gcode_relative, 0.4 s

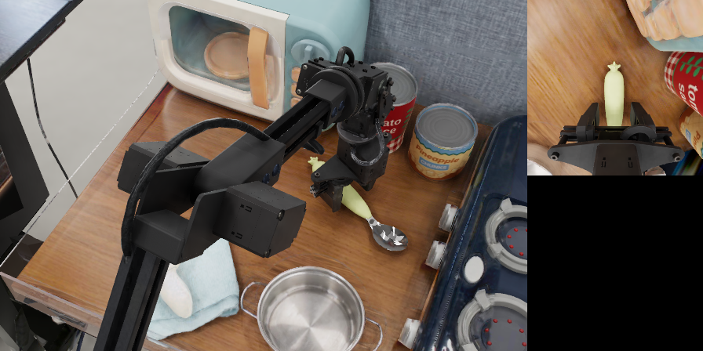R 437 -28 18, 0 0 -100, 88 -47 0, 41. Camera 4 -137 613, 55 26 -79, 43 -90 0

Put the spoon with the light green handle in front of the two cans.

G91 G1 X-8.3 Y-0.1 Z40.7 A0.0 B0.1 C-0.1 S52.6
